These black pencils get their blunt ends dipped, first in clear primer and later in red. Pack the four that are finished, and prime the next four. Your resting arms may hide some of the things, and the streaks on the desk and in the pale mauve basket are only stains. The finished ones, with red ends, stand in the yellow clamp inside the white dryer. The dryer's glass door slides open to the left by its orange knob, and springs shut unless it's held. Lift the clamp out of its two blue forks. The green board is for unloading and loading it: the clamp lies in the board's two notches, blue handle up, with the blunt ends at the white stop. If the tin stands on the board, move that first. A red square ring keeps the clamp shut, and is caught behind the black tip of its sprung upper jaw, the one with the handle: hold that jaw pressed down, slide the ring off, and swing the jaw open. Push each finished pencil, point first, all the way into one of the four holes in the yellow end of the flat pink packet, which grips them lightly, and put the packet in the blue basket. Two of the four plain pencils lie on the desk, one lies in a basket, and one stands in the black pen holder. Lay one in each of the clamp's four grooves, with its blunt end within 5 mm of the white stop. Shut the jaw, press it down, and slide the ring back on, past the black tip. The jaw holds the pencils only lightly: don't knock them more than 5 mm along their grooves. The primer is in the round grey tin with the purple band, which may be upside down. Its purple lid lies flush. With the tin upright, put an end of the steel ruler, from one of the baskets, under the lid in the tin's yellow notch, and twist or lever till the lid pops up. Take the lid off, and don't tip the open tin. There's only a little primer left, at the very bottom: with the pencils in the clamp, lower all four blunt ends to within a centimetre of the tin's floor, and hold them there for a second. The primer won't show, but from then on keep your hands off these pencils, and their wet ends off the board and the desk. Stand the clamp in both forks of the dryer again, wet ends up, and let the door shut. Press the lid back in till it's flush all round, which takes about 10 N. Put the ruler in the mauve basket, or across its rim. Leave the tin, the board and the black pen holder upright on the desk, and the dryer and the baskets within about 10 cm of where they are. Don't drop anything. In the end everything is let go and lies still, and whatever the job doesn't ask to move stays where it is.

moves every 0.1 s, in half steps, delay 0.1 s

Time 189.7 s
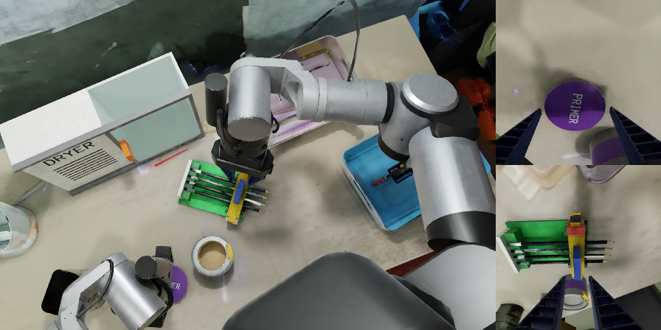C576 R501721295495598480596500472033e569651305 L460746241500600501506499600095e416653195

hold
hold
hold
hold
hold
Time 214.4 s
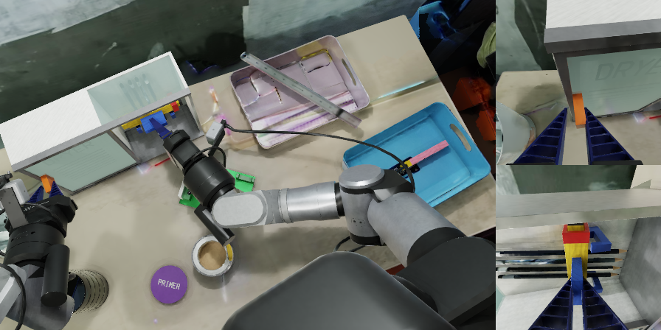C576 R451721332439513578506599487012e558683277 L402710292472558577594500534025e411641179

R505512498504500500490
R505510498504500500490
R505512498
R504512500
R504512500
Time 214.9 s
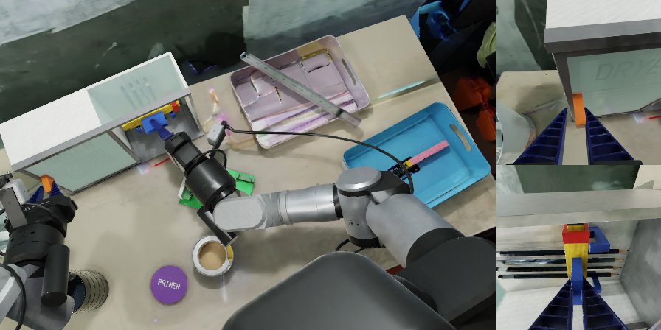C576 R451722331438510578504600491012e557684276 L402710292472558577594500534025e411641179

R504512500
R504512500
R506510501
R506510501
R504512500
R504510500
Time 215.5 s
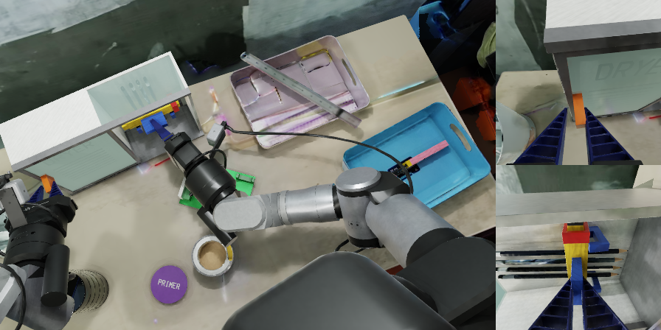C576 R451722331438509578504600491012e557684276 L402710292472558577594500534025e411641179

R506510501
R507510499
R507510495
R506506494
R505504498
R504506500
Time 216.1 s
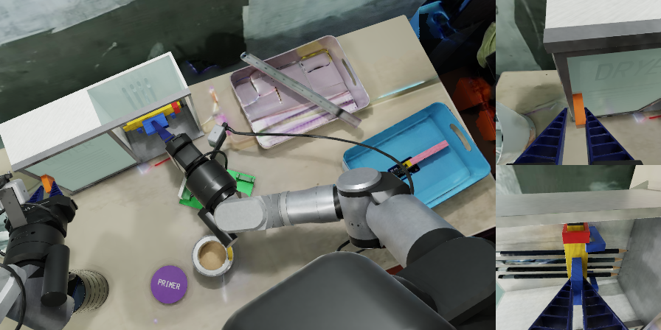C576 R451723331438510578504599490012e557684276 L402710292472558577594500534025e411641179

R504506502
R504506502
R500506500
R500504500
hold
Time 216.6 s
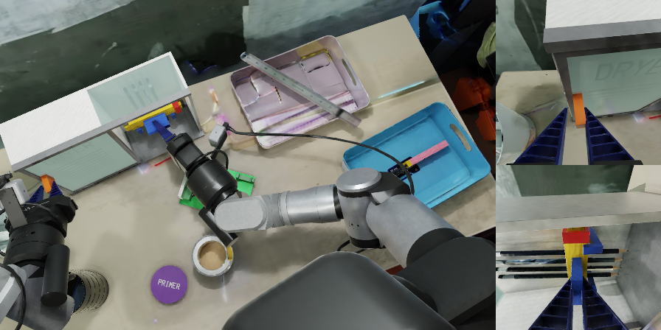C576 R452723331439511578505599490012e557684276 L402710292472558577594500534025e411641179

hold
hold
R500500500502498501531
R500500500502498501531
R502502501501500498524
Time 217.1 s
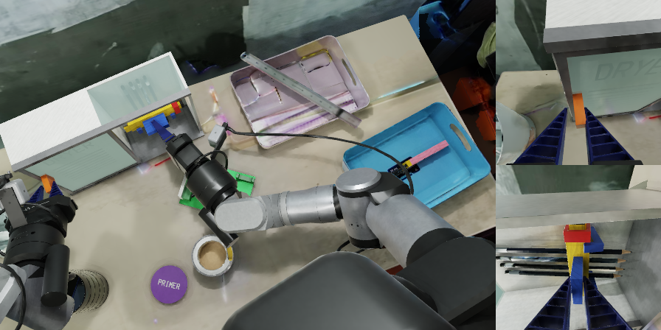C576 R451723331438509578504600491036e557684276 L402710292472558577594500534025e411641179

R504504502498500499506
R504504502
R505504503
R519502483
R534500464
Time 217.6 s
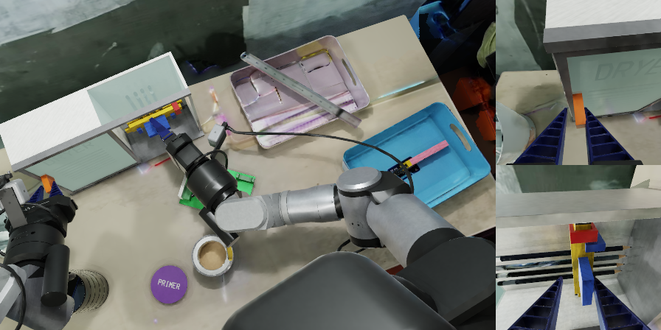C576 R452722330438509578504600491041e558684276 L402710292472558577594500534025e411641179

R541500454 L528494504
R538492457 L557488509
R536488460 L581480515
R524494472 L557482513
R534490480 L550478496
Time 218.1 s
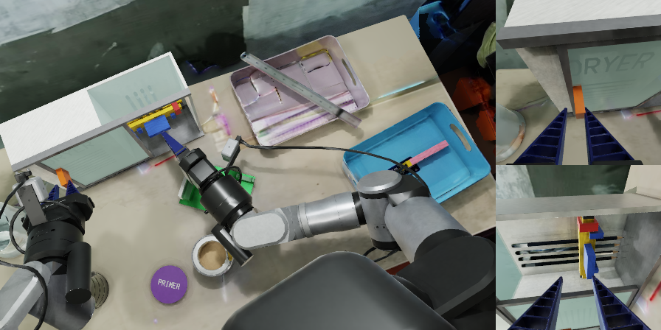C576 R459719321438509578504600491041e568686275 L411708292472558576594500535025e411642181

R550482480499500497500 L553474479498502499500
R559480476 L566470472
R539488483 L545478484
R545494493496498498500 L537500479489506499540
R564492499496496495500 L535520465478506499540
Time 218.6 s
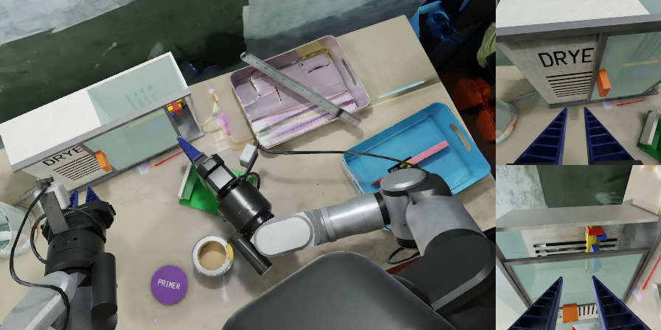C576 R470713317437510577504600491041e580685276 L423704287473561575594501534031e411641181

R575492500497496494500 L540522460475508500540e501500507
R570488498497496496500 L541524459476510498539e501504507
R570490498496498495500e575474496 L540526460477510496527
R570490498496498495500e576470491 L537526461478510499512
R572486501496498498500 L539526462476510498500
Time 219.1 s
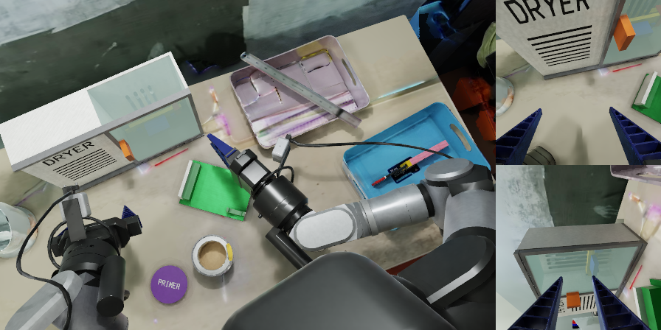C576 R488709317435514575509599489041e599677279 L432712275478577559596507526095e411641183

R574486502496496498500 L543526460475510495500
R572488501 L539524462477510496500
R544494499 L541528459475512495500
R514502499 L544532453473512494500
L534526464479510497500
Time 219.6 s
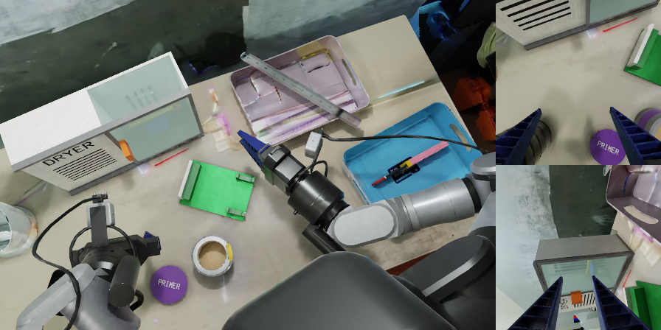C576 R501706317434515573510599489041e611668279 L441719264485589543598509517095e411641188

R503504499 L535526462479510497500
R503504499 L540530456473510494500
R503504499 L535526462478510495500
R503504499 L533526466481510494500e508524514
R503504499 L534528459476510494500e510528515
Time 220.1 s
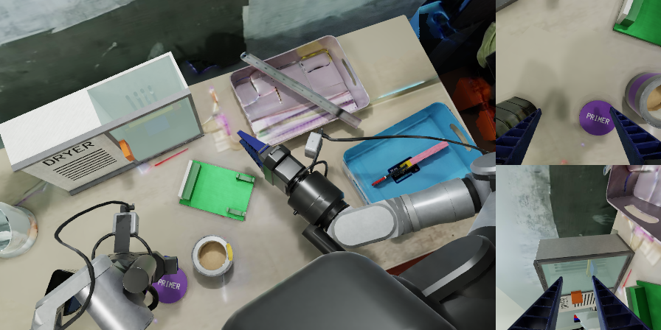C576 R501706317434515573510599489041e611669279 L450727253492597522600507506095e413644193

R502504501 L535526462479510493500
L519514483490506497500
L517512482490504497500
L518514480489504496500
L517514482489506496500
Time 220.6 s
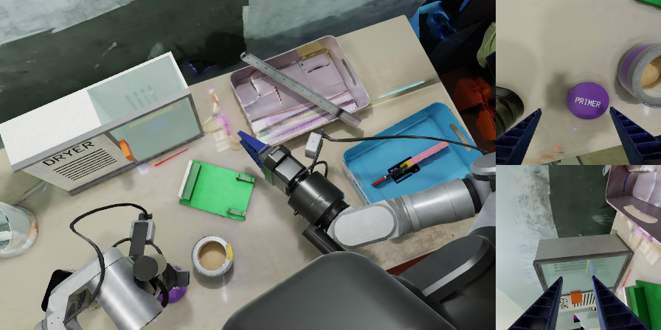C576 R501706317434515573510599488041e611669279 L456731245497600509600503500095e414648196

L514510487493504496500
L513508489495504497500
L512508491495504497500
L510508490495504497500
L509506491495502497500
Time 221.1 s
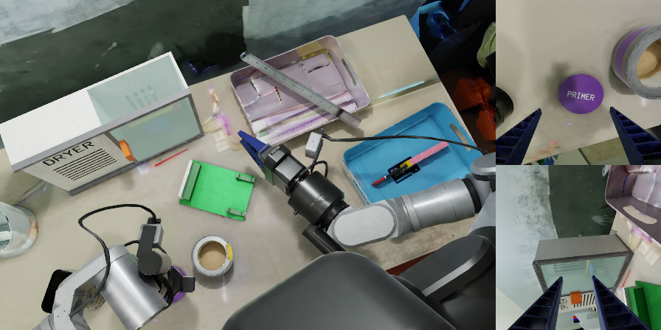C576 R501706317434515574510599488041e611669279 L458733243499600504600501497095e415650197

L509506491494502499500
L509506491
L506504497
L504502500
L504500500
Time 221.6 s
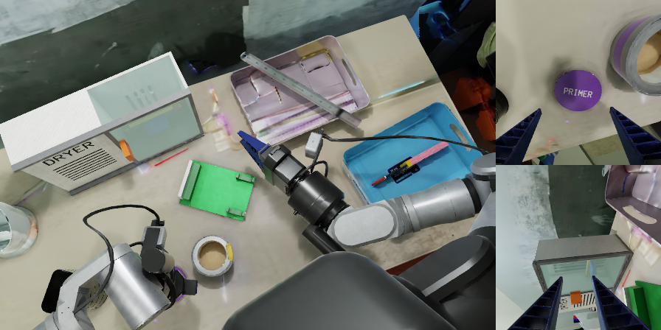C576 R501706317434515574510599488041e611669279 L459735241499600501600501496095e416651198

L504500500
L504500500
L504500500
L504500500
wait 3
L501518498498502499500
L501534498
L500538496
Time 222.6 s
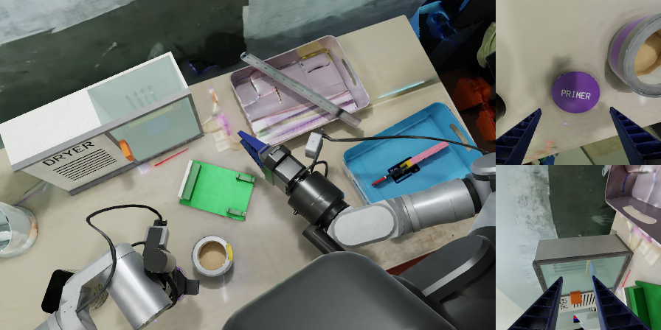C576 R501706317434515574510599488041e611669279 L460737241500600501600500495095e416652199

L499526497
L499520497
L498518499
L499518497
L498514499
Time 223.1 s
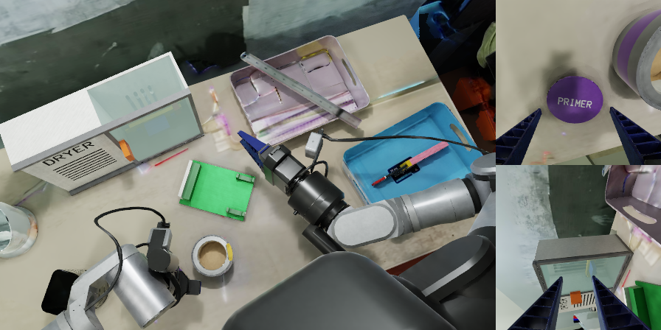C576 R501706317434515574510599488041e611669279 L460743241500600500600500495095e418655198

L498512499
L498512499
L498514499
L498512499
L498506499
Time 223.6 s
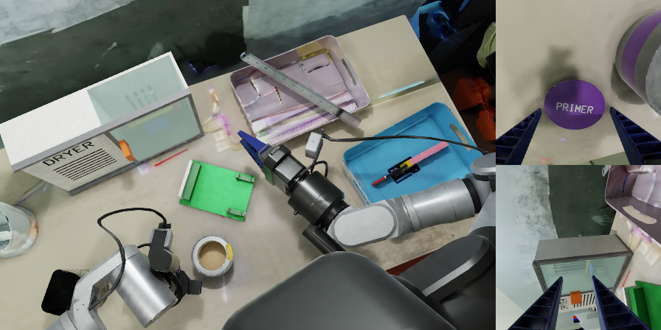C576 R501706317434515574510599488041e611669279 L460746240500600500600500495095e418656198

hold
L500502500500500500475
L500502500500500500475
L498500499500500500485
L498500499500500500489
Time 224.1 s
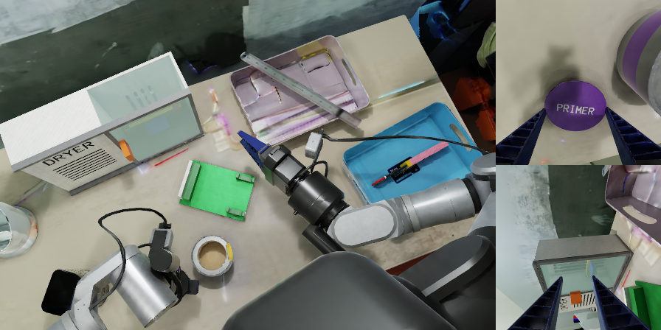C576 R501706317434515574510599488041e611669279 L460746240500600500600500495083e418656198

L500500500500500500489
L500500500500500500489
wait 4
L498454499
L498408499
L514392524
L534402533
L550442541
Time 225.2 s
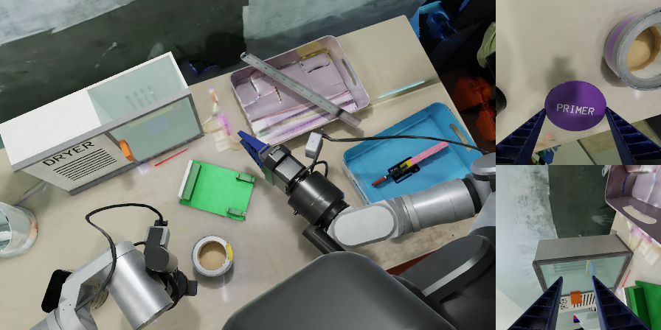C576 R501706317434515574510599488041e611669279 L464728242500600499600500495083e418651203

L557476545
L559494542
L536496527
L530498524
L533498523e521484544
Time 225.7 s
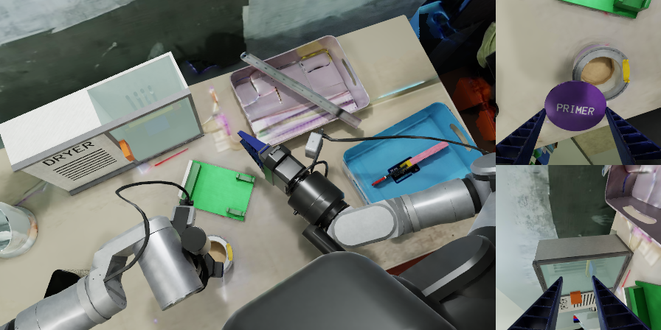C576 R501706317434515574510599488041e611669279 L476725250500600500600500495083e424652216

L537498525e521478544
L522498522
L521500516
L514500512
L509504509e506486515
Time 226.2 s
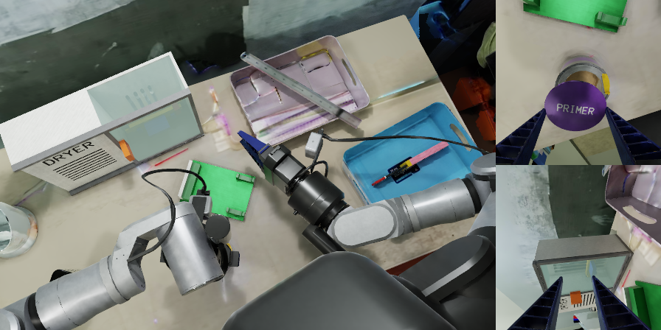C576 R501706317434515574510599488041e611669279 L483725254500600500600500495083e428650223

L505506507e502484513
L503508506
L506508506
L506508506
L506508506
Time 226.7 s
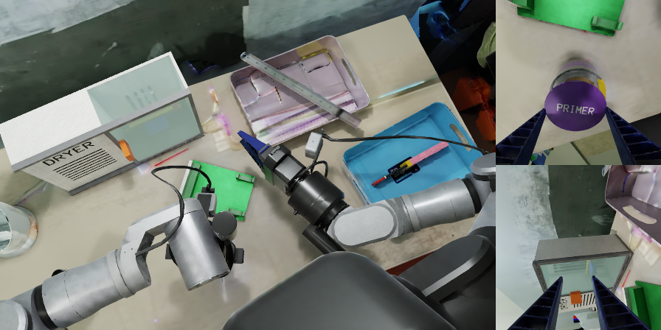C576 R501706317434515574510599488041e611669279 L485727256500600500600500494083e430649226

L504506505
L502504501
Le498490504
Le496490503
L496498503
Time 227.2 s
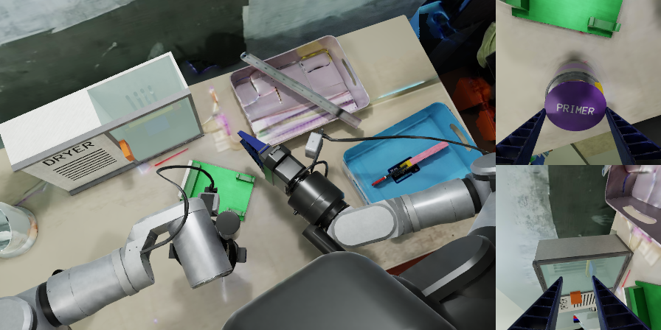C576 R501706317434515574510599488041e611669279 L485728256500600500600500495083e431649227

hold
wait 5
L500508500
L502516501
L500518500
L501518498
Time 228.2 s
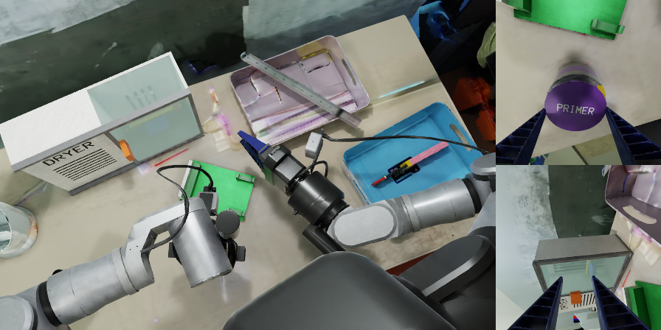C576 R501706317434515574510599488041e611669279 L485730257500600500600500495083e431649227

L501516498
L504516497
L503510499498500499514
L501504498498500499511
L501502498500500500507
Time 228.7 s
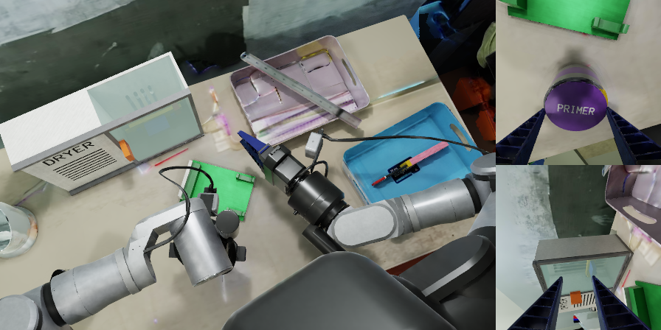C576 R501706317434515574510599488041e611669279 L485733257500600500600500495092e431651226

hold
hold
L504500497
L504492497
L503484499
L502486501501500498460
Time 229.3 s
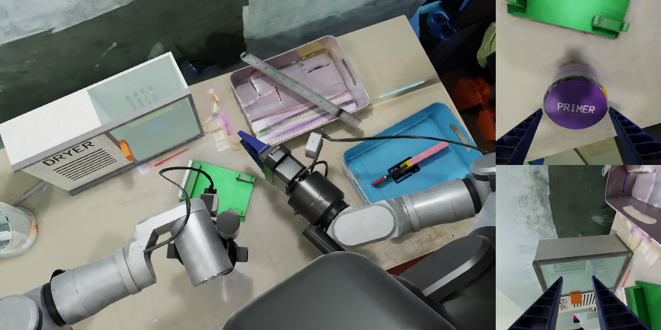C576 R501706317434515574510599488041e611669279 L485732256500600499600500495093e431651226

L501494503501500498460
L502498501500500500461
L502500501500500500480
L502500501500500500492
hold
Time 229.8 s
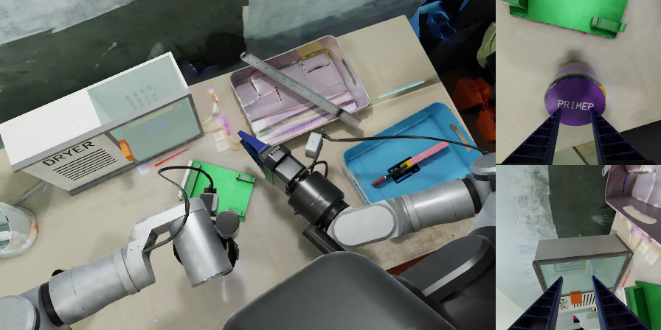C576 R501706317434515574510599488041e611669279 L485731256500600500600500495041e431650226

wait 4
L499504502
L499508502
L500512500
L502514496
L502514496
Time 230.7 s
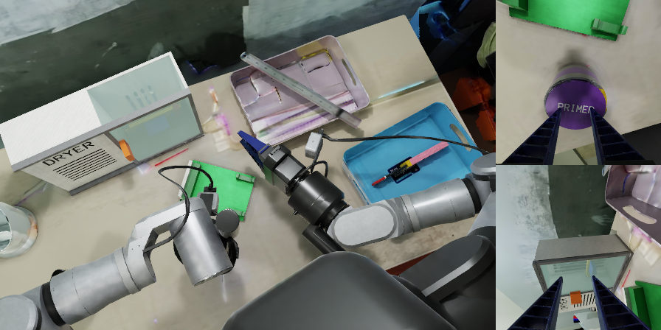C576 R501706317434515574510599488041e611669279 L485732257500600500600500496041e431651226

L499514497
L499510497
L499510497
L499510497
L499510497
L499510497
L499510497
L499510497
L499510497
L487474491
L472438485
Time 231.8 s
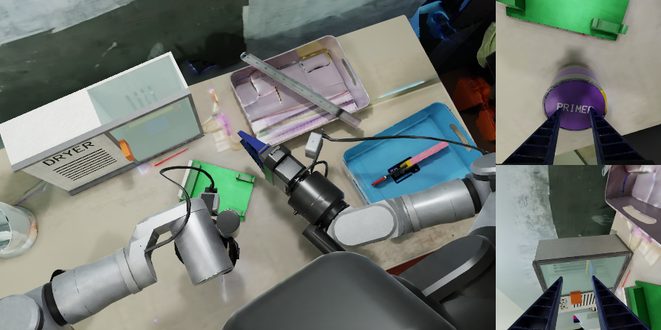C576 R501706317434515574510599488041e611669279 L484732256500600499600500495041e429649225

L453424478503500499530
L439432473503502499530
L433440465500502500518
L433438468
L461462480
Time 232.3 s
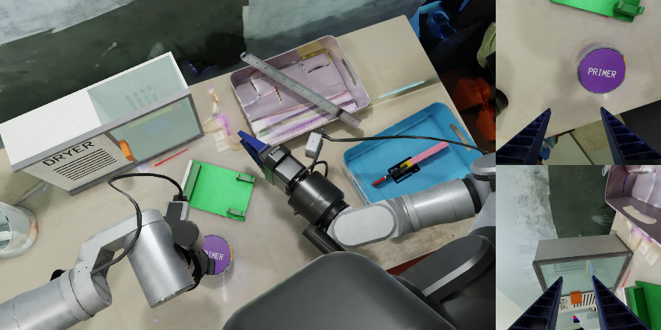C576 R501706317434515574510599488041e611669279 L469715248501600499600499496070e420640216

L489488496
hold
hold
hold
hold
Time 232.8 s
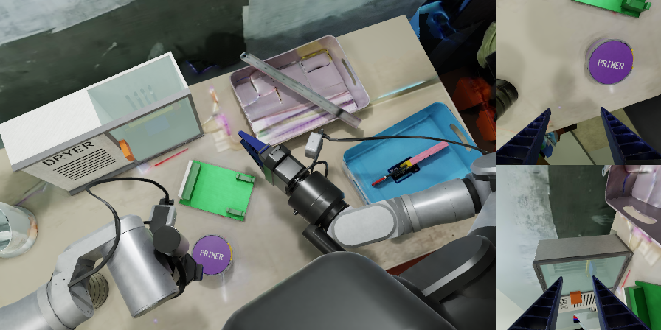C576 R501706317434515574510599488041e611669279 L468713248500600500600500496070e417636212

hold
hold
hold
hold
hold
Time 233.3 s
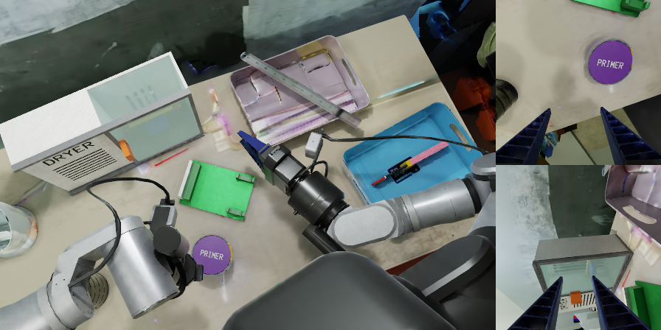C576 R501706317434515574510599488041e611669279 L468713248500600500600500495070e417636212

hold
hold
hold
hold
hold
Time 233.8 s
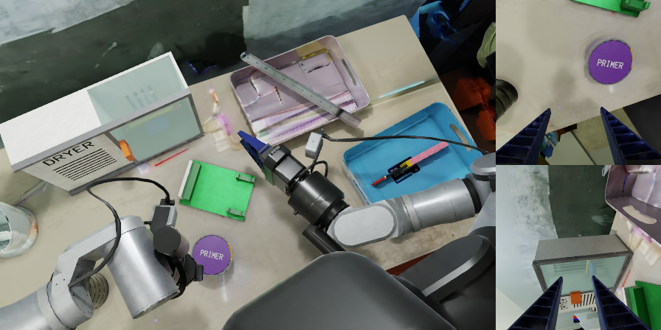C576 R501706317434515574510599488041e611669279 L468713248500600500600500495070e417636212

done
